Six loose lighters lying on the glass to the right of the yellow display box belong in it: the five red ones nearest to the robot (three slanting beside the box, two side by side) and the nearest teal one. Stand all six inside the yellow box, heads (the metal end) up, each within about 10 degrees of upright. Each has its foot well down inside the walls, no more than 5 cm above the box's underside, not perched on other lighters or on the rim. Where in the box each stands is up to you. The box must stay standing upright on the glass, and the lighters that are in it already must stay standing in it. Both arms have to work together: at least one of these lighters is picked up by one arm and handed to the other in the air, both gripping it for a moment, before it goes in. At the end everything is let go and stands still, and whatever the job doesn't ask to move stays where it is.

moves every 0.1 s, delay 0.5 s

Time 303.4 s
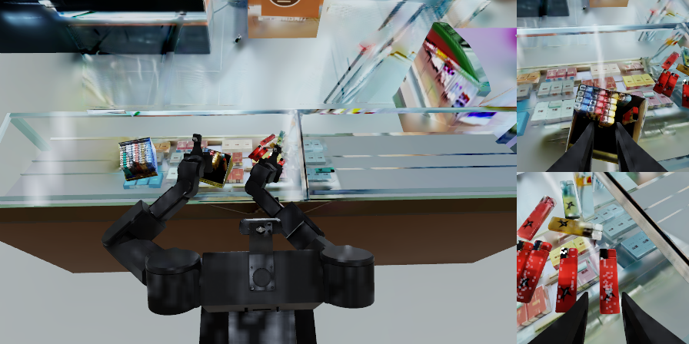C561 R520789418536570561586500449032e549768339 L451758413514564576599493487021e389743328

L493491502
L493491502
L493491502
L494493502
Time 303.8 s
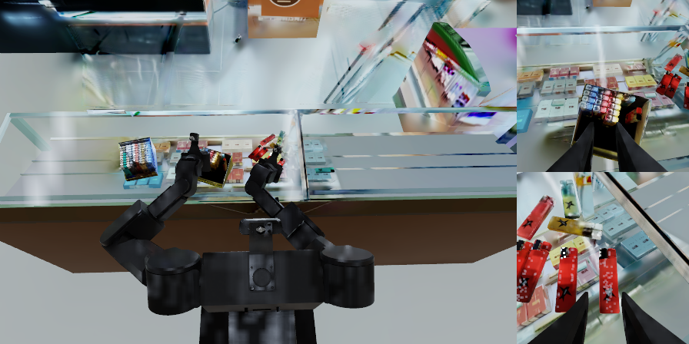C561 R520789418536570561586500449032e549768339 L449757413513564575599493489021e389743328

L498497501
hold
hold
hold
hold
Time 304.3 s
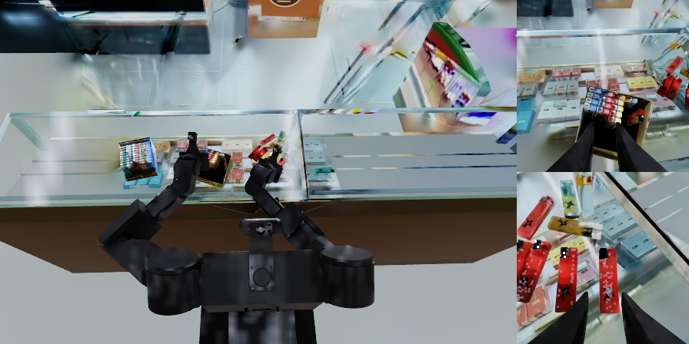C561 R520789418536570561586500449032e549768339 L448755413512564576599493490021e388742328

hold
R503505502500498500500
R506510503500497500500
R511512501
R511510501
R511508502
R510507501
R509508500
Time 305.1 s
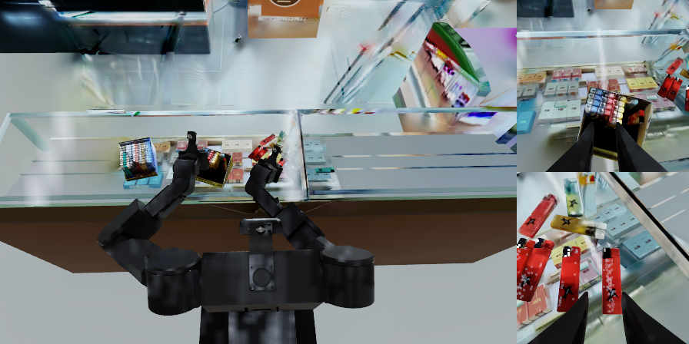C561 R519790419534570562587500451032e549768339 L447755413512564576599493490021e387741328

R508508500
R508509500
R507511499
R506512498498501500494
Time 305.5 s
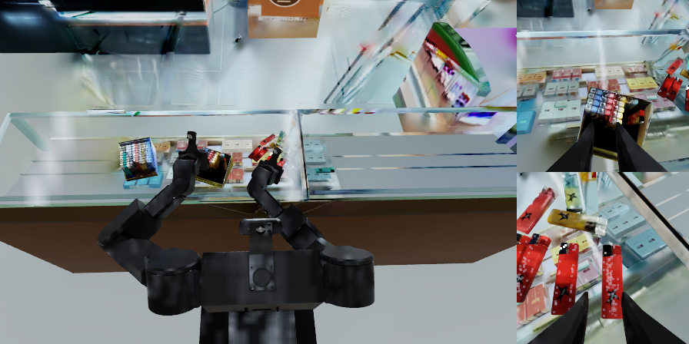C561 R520793419533570563588502452032e549769337 L447755413512564576599493490021e387741328

R506513497497501500494e505500501
R506513496496501499491e505499501
R504512496496500499494
R506512496497500498500
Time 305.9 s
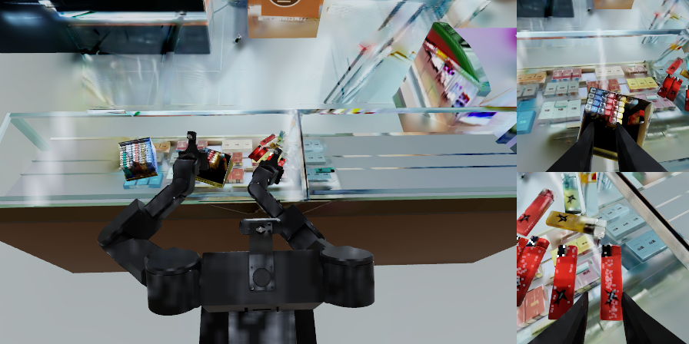C561 R521793420533569564588502452032e550770337 L447755413512564576599493490021e387741328

R506512496497500498500
R505512496497500498500
R505512496497500498500
R506512496497500498493
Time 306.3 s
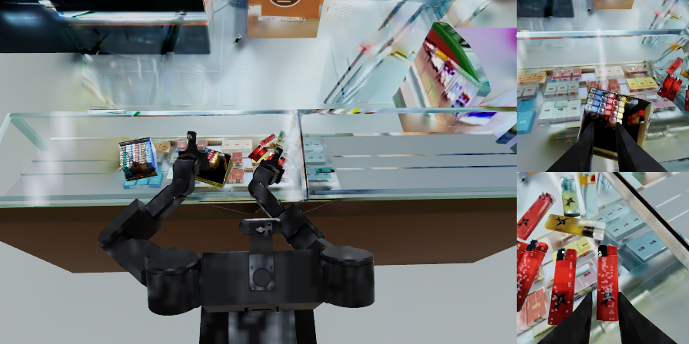C561 R521793421533569564587504451023e550769337 L447755413512564576599493490021e387741328

R506512496497500498493
R506512495497500499500
R505512495497500499500
R506512495496501499500
R505512495496501499500
R504499496497499499500
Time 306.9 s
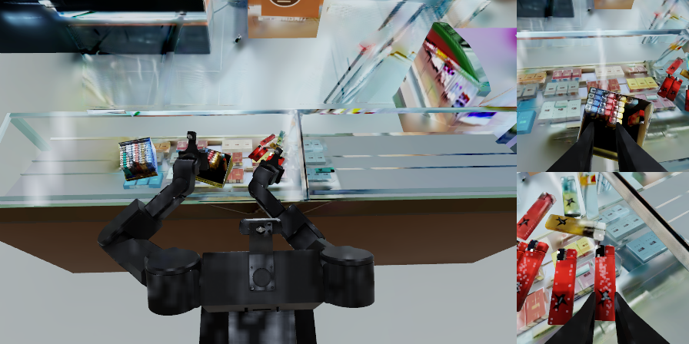C561 R521794421533569565587504452016e550769337 L447755413512564576599493490021e387741328

R502487496498498499500
R501481498504495501500
R498477504510491504500
R495478502513488507500
R496482500513487507500
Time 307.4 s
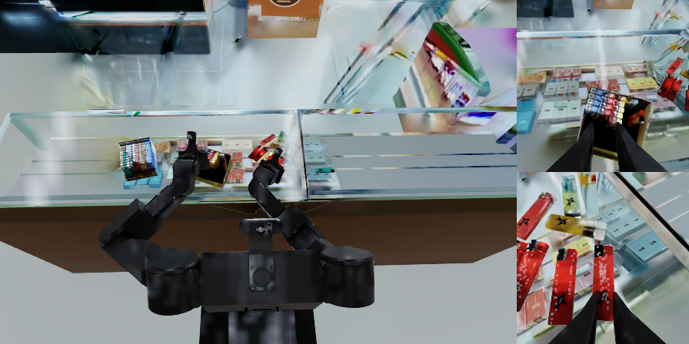C561 R521794420532570564588503452014e550769337 L447755413512564576599493490021e387741328

R499483499512488507500
R501480501512489508500
R499479501513489508500
R500480501513488507500e524503486
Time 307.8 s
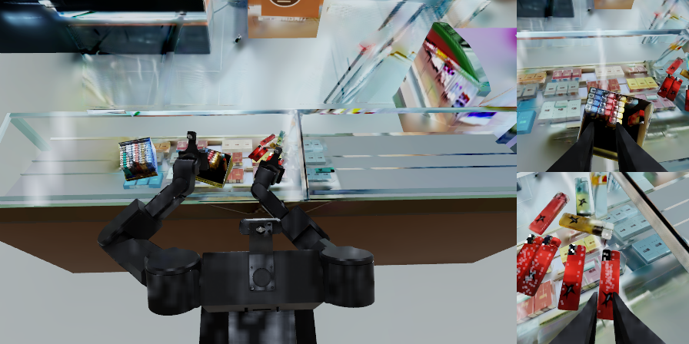C561 R519790419523568569592507462014e555770336 L447755413512564576599493490021e387741328

R500482500512488507500e526501487
R504480502513489506500
R501481501512489507500
R500482500512489506500
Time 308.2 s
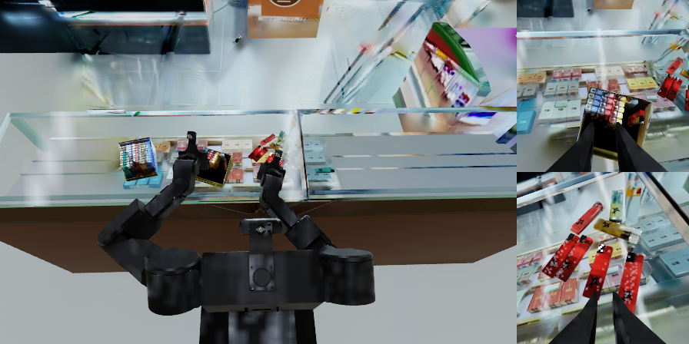C561 R514786419501559581596522483014e562774328 L447755413512564576599493490021e387741328

R501483501512489506500 L507500499498501498500
R502484501512489506500 L515500498496503496500
R503485501511489505500 L528499498494506493500
R503488502510490505500 L540499497491507491500
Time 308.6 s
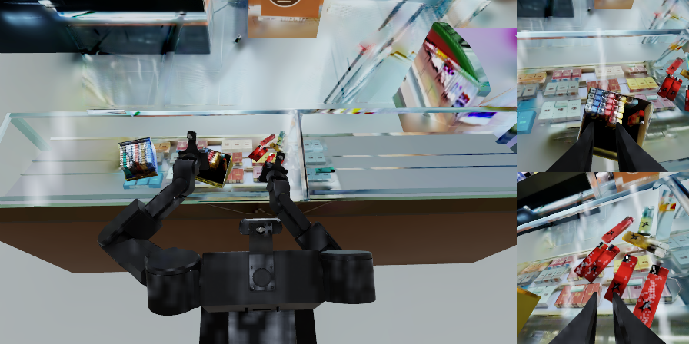C561 R510782418478544587594534507014e570775322 L447755413512564576599493490021e387741328

R507493504507495502500 L533498500494505493500
R506496504506495502500 L532498500494506492513
R501490503509491505500 L533504498490506492513
R506493506506494502500 L527501502494504494507
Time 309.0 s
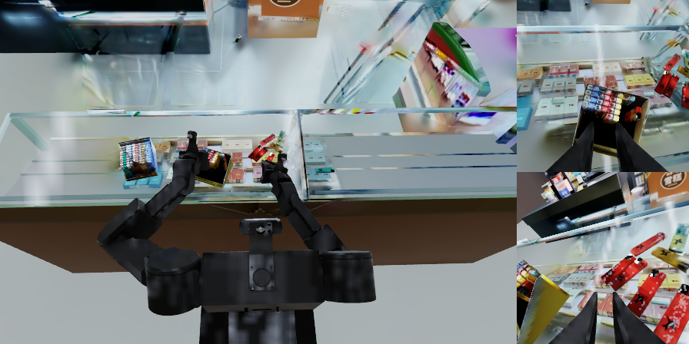C561 R506775417456526586586541531014e577775319 L449755412516567573599490488021e388741329

R507495507506495501500 L533499500493505492500
R501485506510491504500 L534503498489506492500
R503488507508494502500 L528500502493504494500
R505492508507494502500 L531499501493505493500
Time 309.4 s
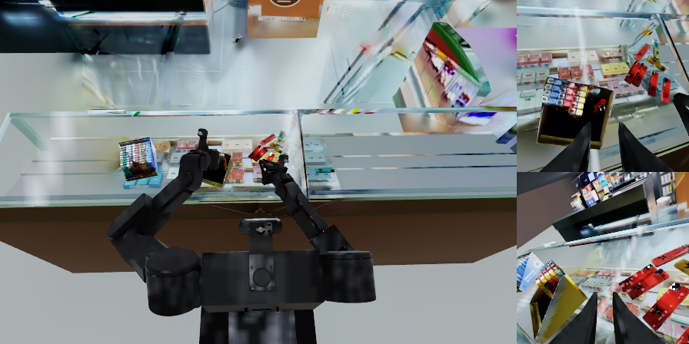C561 R504772415442512581576544548014e582774319 L462755410530572563595477481029e393743334

R499491504509490504500 L533502498491506492500
R502493507507494502500 L528501502493504493500
R503494507506495501500 L527501502494504494500
R500492503507492502500 L522503505494503495500
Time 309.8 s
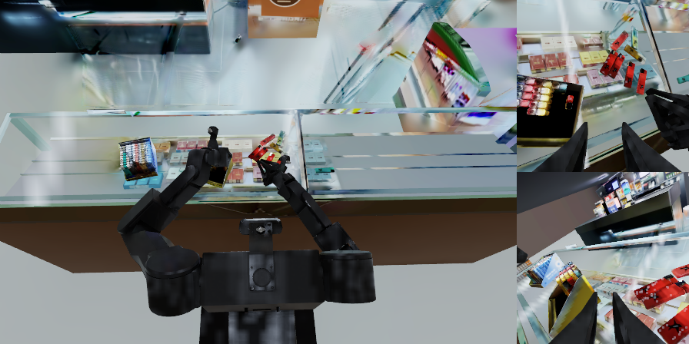C561 R503770415433501574567543560014e585772320 L474755409542575552591466477033e400744339

R500493506506493502500 L523503504494503495500e514497512
R504494508505497501500 L518502503496502497500e509495510
R504497506 L510504507
R503498503 L511509506
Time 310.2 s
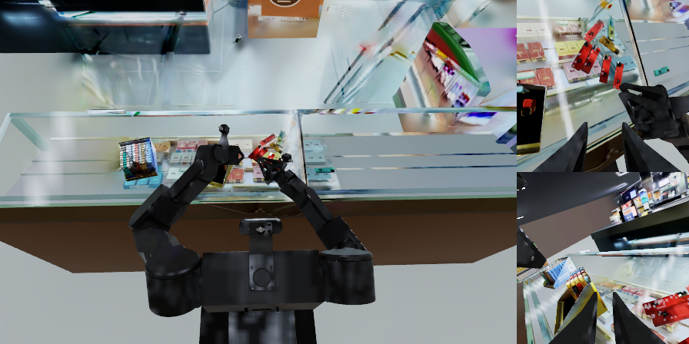C561 R501768415425490565557541571014e587769324 L485755408552575541585455474033e406746343

R503496503 L513510505498500500500
R503495503 L513508505
R503496503 L511507505498501500500
R502496503 L511507505
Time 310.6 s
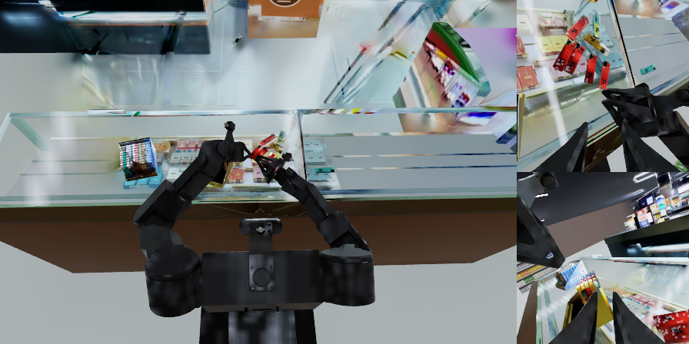C561 R500766415421482558549539578014e587767328 L490753410558574535582449473033e409745346

R501497502 L512507505
L511507502e505497505
L508506500e502497504
L504505499
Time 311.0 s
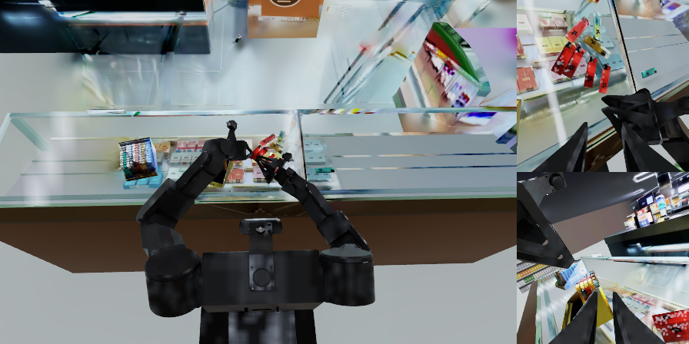C561 R500766415421482558549538578014e587767328 L492755412558574535582448474033e411745348

L503505500
L504505500
L503505500
L502504500
